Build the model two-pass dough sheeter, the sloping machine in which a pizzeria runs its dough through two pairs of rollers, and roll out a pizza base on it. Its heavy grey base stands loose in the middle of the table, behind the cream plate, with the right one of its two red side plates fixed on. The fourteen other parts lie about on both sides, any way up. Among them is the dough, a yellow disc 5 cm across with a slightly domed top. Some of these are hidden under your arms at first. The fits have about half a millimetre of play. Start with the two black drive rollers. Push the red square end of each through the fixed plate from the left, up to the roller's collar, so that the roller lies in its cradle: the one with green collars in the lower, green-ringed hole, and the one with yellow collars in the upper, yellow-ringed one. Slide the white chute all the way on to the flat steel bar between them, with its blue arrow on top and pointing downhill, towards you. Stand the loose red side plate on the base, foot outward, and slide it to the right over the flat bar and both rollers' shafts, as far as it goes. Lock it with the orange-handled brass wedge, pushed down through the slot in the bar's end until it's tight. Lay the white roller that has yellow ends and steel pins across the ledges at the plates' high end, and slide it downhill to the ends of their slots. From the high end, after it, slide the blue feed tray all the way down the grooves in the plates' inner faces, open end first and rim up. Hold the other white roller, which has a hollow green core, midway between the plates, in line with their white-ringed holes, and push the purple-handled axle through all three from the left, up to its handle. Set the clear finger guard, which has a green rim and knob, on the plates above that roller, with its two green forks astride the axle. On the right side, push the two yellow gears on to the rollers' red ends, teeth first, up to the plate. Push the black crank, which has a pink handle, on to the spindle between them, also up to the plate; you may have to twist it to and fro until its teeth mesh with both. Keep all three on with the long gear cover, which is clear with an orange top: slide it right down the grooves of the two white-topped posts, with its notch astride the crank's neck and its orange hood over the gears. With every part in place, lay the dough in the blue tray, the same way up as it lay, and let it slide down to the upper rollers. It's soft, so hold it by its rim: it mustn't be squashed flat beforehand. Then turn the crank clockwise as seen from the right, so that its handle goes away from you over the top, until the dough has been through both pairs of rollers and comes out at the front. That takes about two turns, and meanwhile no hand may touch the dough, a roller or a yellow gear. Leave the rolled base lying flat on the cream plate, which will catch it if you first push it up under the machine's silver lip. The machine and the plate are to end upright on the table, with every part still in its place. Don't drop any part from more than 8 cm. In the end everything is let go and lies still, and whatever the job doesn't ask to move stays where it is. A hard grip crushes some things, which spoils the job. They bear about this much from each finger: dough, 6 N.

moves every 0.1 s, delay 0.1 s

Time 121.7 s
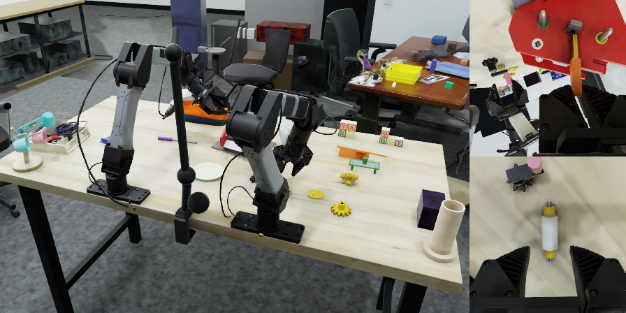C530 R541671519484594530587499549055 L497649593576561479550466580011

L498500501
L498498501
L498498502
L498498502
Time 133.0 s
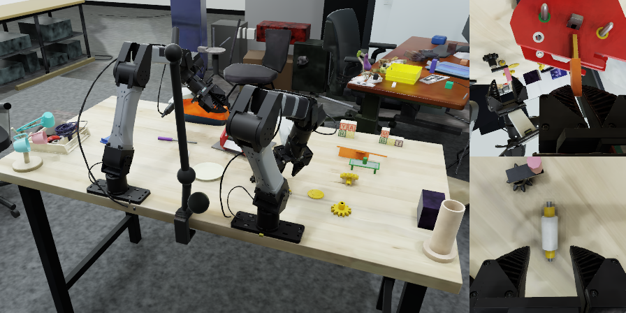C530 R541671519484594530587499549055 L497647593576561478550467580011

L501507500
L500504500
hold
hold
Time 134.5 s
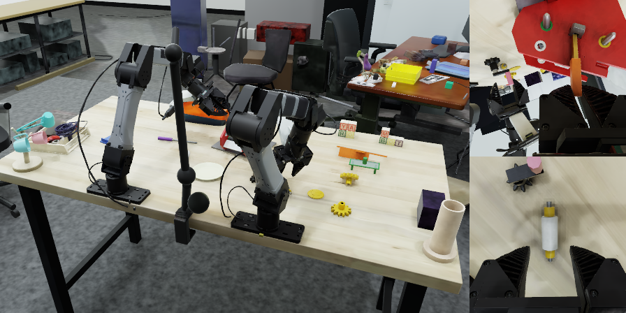C530 R541671519484594530587499549055 L497650593576561477550467580011

L500505501
L499505502
L499505502
L499505502
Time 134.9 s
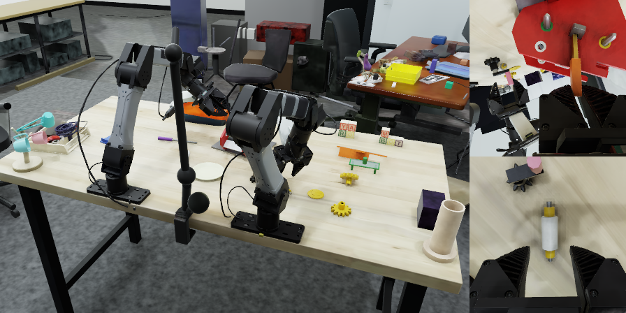C530 R541671519484594530587499549055 L497650593576560477550468580011

L499505502
L499505502
L499505502
L499504502
L499504502
L499504502
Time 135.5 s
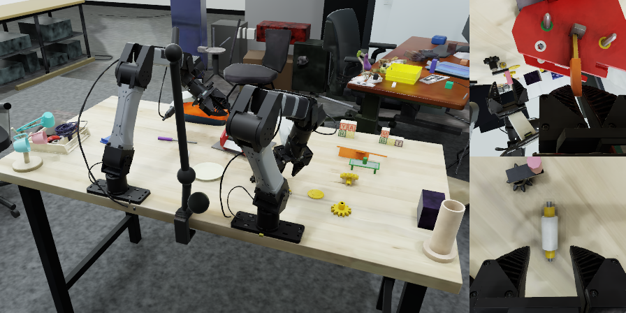C530 R541671519484594530587499549055 L497649593576560476550469581011

L499504501
L499504501
L499504501
L499504501
L499504501
L499503501
L499503501
L499504501
L500504502
L500503503502500501490
L500503503
L501503504503500500490
L501503505503500500490
L501503506504500500490
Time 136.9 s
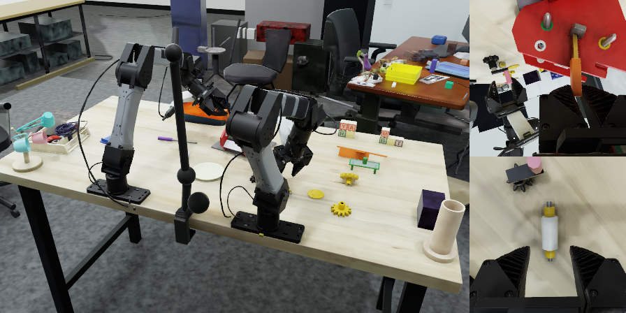C530 R541671519484594530587499549055 L497649594576560476549470582011

L501503506504501500490
L501503506504501500490
L501503506504501500490
L501503505504501500490
L501503506504501500490
L501503506504501500490
L501503506504501500490
L501503506504501500490
L501502506505501499490
L502501507505501499490
L502500508506501499490
L502498509506501499490
L502497510507501499490
L503496510507501498490
L502493509507501498490
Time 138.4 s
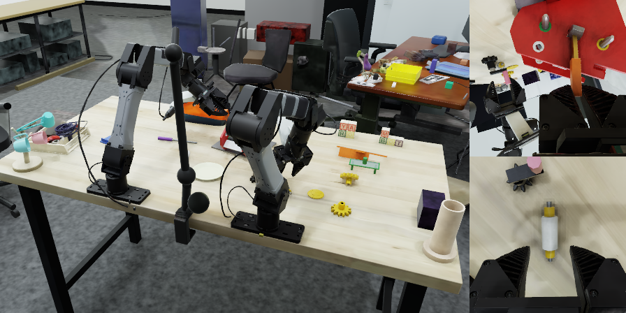C530 R541671519484594530587499549055 L497650594576560477549470582011

L503492510507501498490
L503492510507501498490
L502492510508501498490
L502492510508501498490
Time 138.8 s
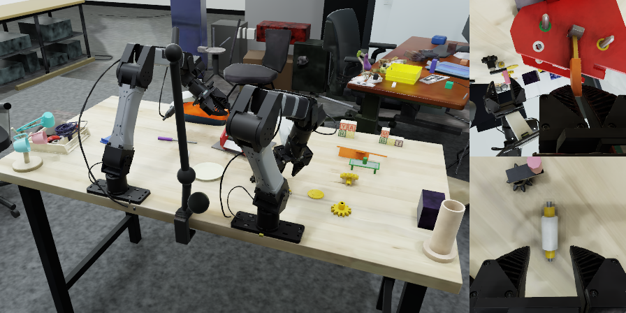C530 R541671519484594530587499549055 L497650594576560476549470582011

L502492510508501498490
L502492510508501498490
L502492510508501498490
L502492510508501498490
L502492510508501498490
L502493509510501497490
L501495507512502497490
L500496506513502496490
L499497505514502495490
L499498505514502495490
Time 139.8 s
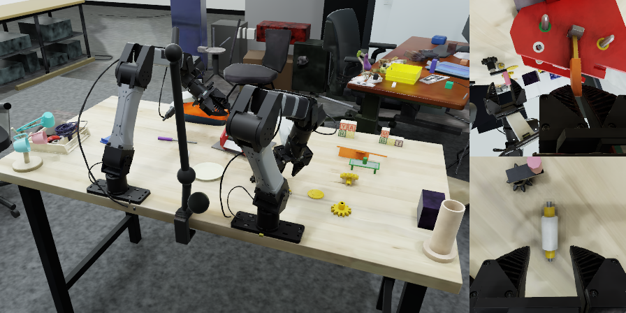C530 R541671519484594530587499549055 L497650594577560478548467581011

L499499504514502495490
L499500504514502495490
L499500504514502495490
L499501504514502496490
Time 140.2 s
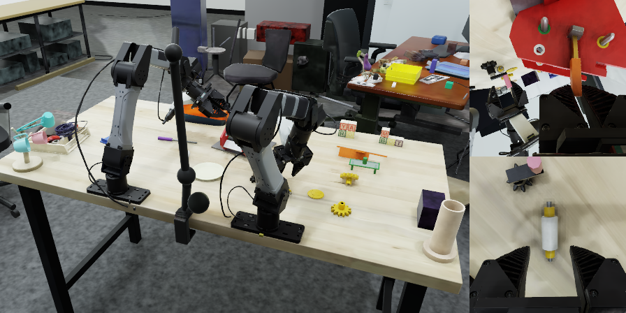C530 R541671519484594530587499549055 L496650593580557482547460579011

L499502504514502496490
L499503504515502496490
L498503503514502497490
L498504503514502497490
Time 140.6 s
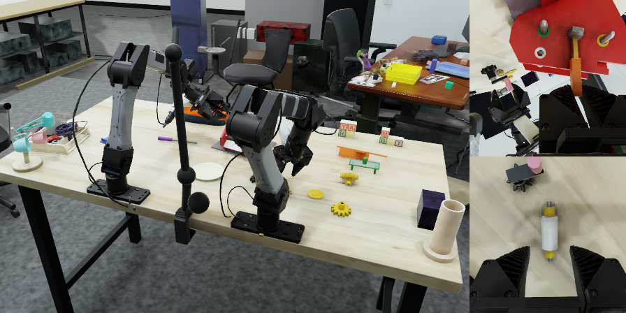C530 R541671519484594530587499549055 L496651592583554485545453576011

L498504503514501497490
L497504503514501498490
L497504502513500498490
L496502501512500498490
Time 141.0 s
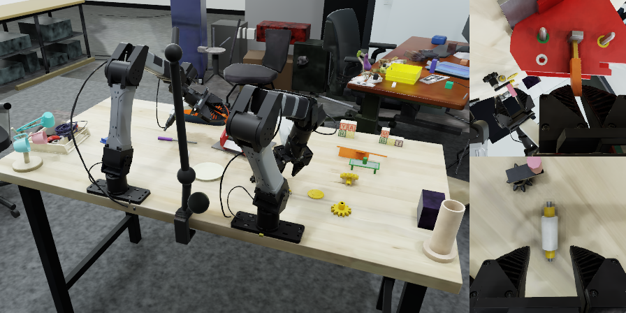C530 R541671519484594530587499549055 L496654592585552488544445571011

L495498499511500498490
L495495498509500498490
L495494498507500499490
L496493498506500500490
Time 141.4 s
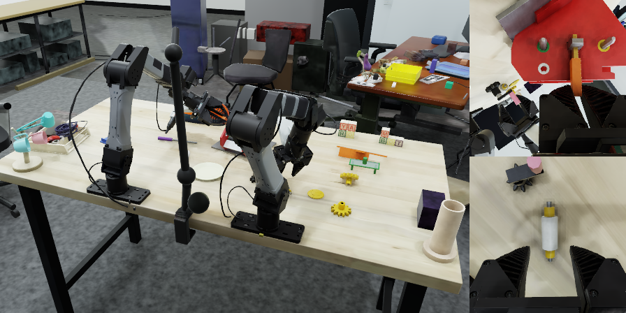C530 R541671519484594530587499549055 L496655592586550491542440568011

L496493498505500500490
L496493499505500500490
L496493499505500500490
L496493499505500500490
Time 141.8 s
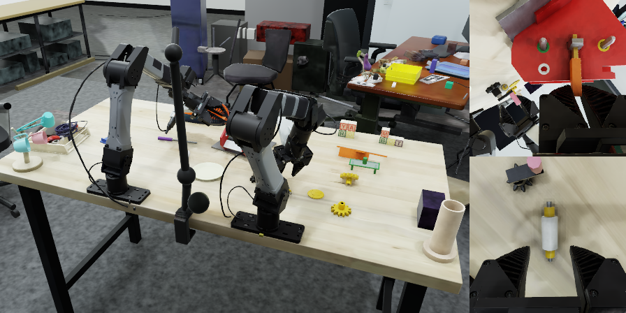C530 R541671519484594530587499549055 L496656592586551491543439567011

L496493499503500500490
L496493499
L497493500
L497493500
L498494501
L499494502501499500490
L501495503
L502496504
L503496505500499501490
L504497506
L504499508500498502490
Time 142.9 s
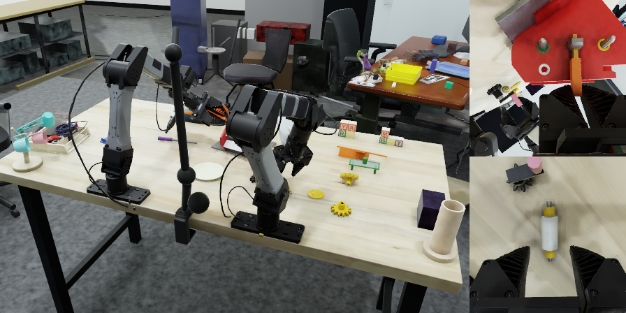C530 R541671519484594530587499549055 L496656592585551492543439567011

L505501509
L505503511
L505504512
L505506513
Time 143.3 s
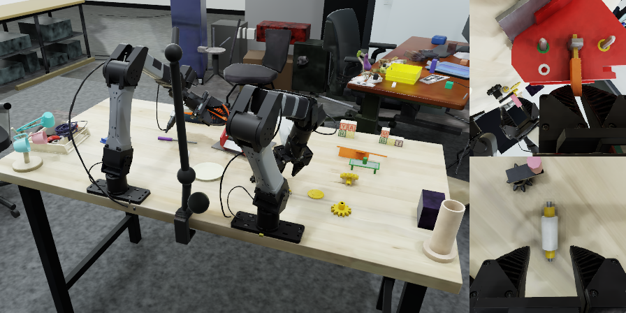C530 R541671519484594530587499549055 L496656592585552492543440567011

L506507514501498502490
L505507514501498502490
L505507514501498502490
L505507514501498502490
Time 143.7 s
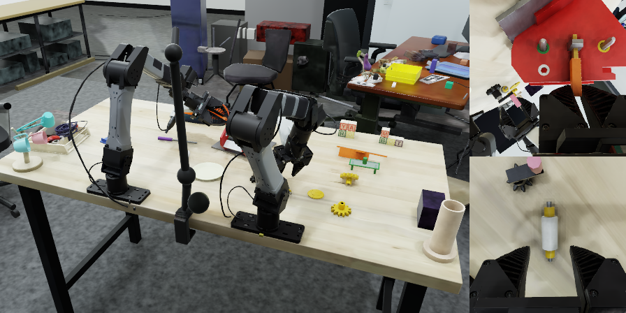C530 R541671519484594530587499549055 L496656592585552492543440568011

L505507513501498502490
L505507513502498502490
L505507513502498502490
L505507513502498502490
L505507513502498502490
L505509514502498502490
L505512515502498502490
L504514516502498502490
L504516517502498502490
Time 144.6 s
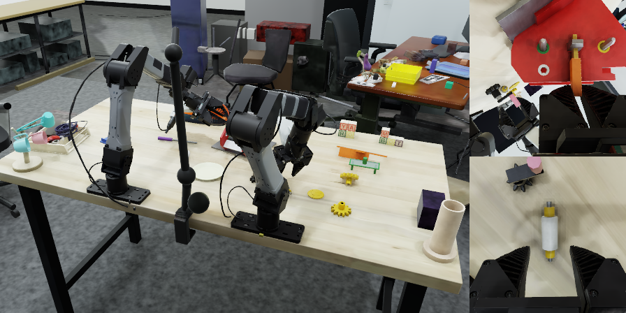C530 R541671519484594530587499549055 L496656592585552492543441568011

L504519517502498502490
L504521518502498503490
L504521518503498503490
L504521518503498504490
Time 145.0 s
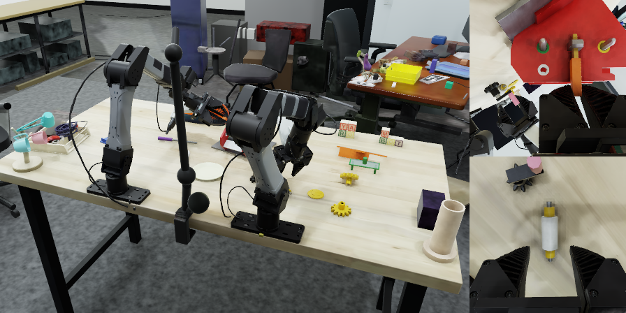C530 R541671519484594530587499549055 L496656592586550491542441569011

L503521518503498504490
L503521518504498505490
L504521518504497505490
L504521518504497505490
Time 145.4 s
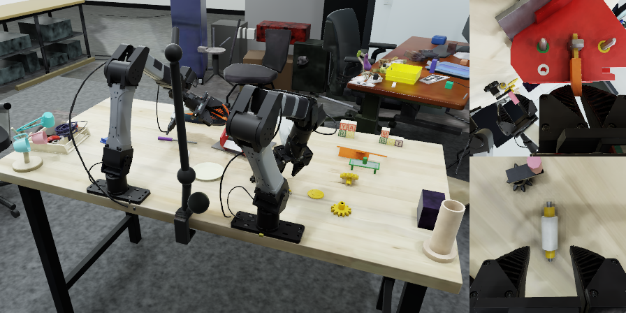C530 R541671519484594530587499549055 L497656592586549490542441569011

L503521518504497505490
L503521518504497505490
L501502512504498502490
L499484506504499498490
L499484506504499498490
L501485505504500498490
L501485505504500498521
L501485505504500498521
L501485505504500498516
L503482503503501496500
L503482502503501496500
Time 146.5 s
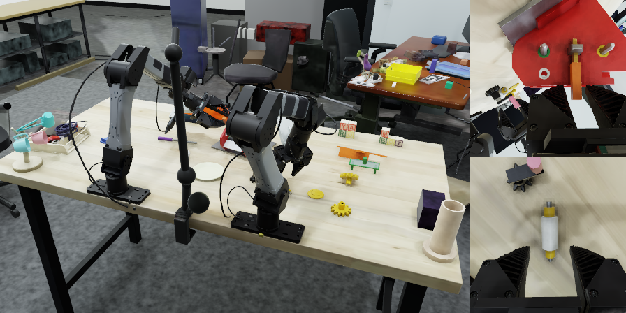C530 R541671519484594530587499549055 L496656593585552493542441569031

L503484502502501496500
L493484503500501496500
L483485503498502497500
L470485506500501498500
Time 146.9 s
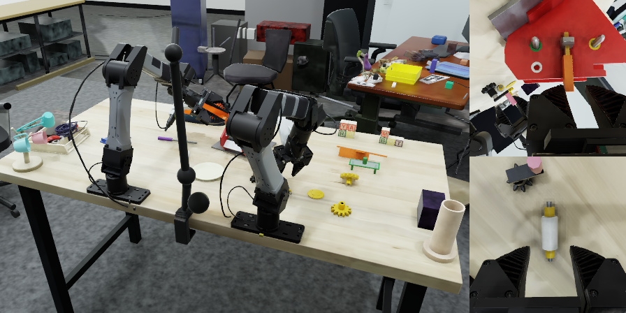C530 R541671519484594530587499549055 L493653594586550492541441570031

L464483509504501499500
L450493506507496505500
L439504504510492512500
L430512501511488519500
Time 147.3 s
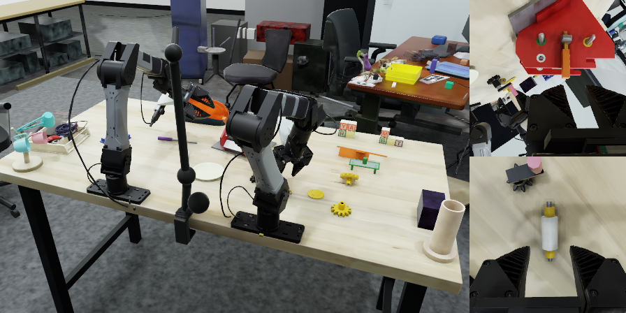C530 R541671519484594530587499549055 L477648597584554499538441571031

L424522499509486524500
L421527499507486528500
L418529500505487530500
L418528502503489531500
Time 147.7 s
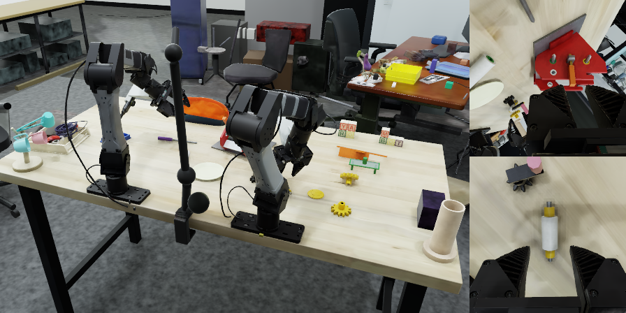C530 R541671519484594530587499549055 L453649598569571518539443572031

L417526504501490531500
L417527503497492531500
L416524505496494531500
R499510502 L415523505493496530500
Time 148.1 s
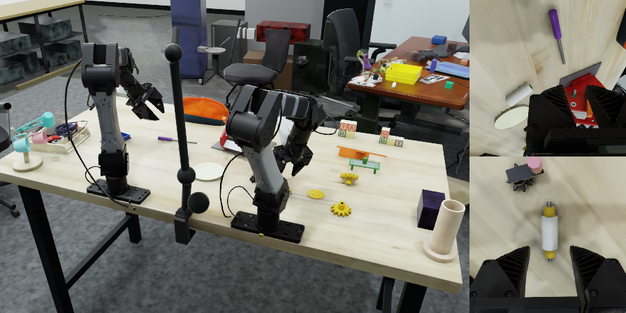C530 R541671519484594530587499549055 L427654599544587525545455578031

R498520504 L415527503489496530500
R496529503 L416527501486498528500
R493534499496501502500 L417524500485499526500
R494529498496501502500 L423522500485500523500
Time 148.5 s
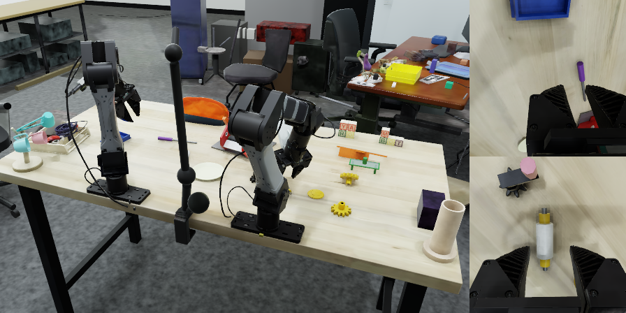C530 R542677522485593533586496551055 L402658600520596517548475584031

R495524496496501502500 L430522498485501521500
R497516495497502501500 L446526497486501516500
R497510495497501501500 L458530496487502513500
R498507496 L474532495490502508500
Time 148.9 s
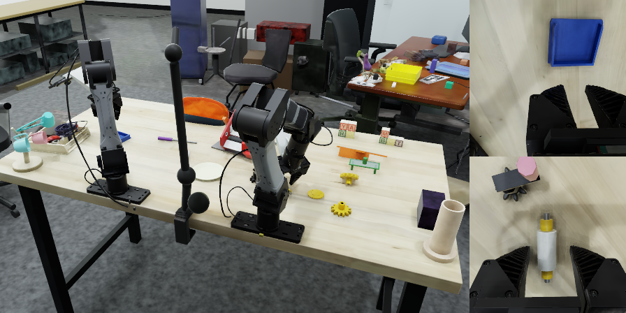C530 R541682522484593532586498550055 L385662601504600507551491586031

R499506496 L484533496493501506500
R499506496 L491526496494501504500
R499505497 L496524490492500502500
R499505497 L497522490492500501500
